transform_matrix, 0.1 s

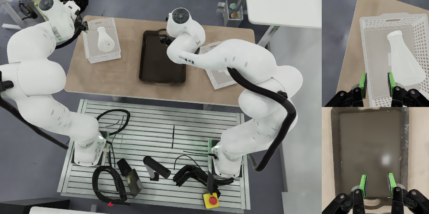R 513 -23 192, 35 7 -93, 8 -100 -4, 37. L 577 503 157, 39 -5 -92, 23 -96 15, 38. Camera -240 -9 1137, 37 1 -93, 8 -100 2
right matrix: 0.933 0.084 0.350 0.513 0.064 -0.996 0.070 -0.023 0.355 -0.043 -0.934 0.192; gripper: 0.037
left matrix: 0.890 0.228 0.394 0.577 0.270 -0.961 -0.054 0.503 0.367 0.155 -0.917 0.157; gripper: 0.038

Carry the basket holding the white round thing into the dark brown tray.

right matrix: 0.935 0.057 0.351 0.513 0.038 -0.997 0.060 -0.016 0.354 -0.042 -0.934 0.196; gripper: 0.038
left matrix: 0.886 0.254 0.387 0.580 0.296 -0.954 -0.052 0.512 0.356 0.161 -0.921 0.158
